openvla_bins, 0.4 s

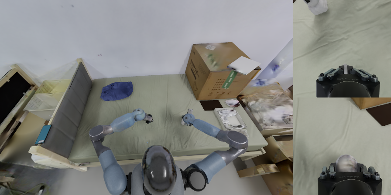R 431 220 1295, 23 13 96, 94 24 -26, 54. L 63 247 1255, 42 35 84, -39 90 -18, 10. Camera 1261, -2 -64 -77

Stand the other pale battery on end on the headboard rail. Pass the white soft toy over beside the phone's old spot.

54 103 110 128 93 87 34 141 57 111 150 156 49 0
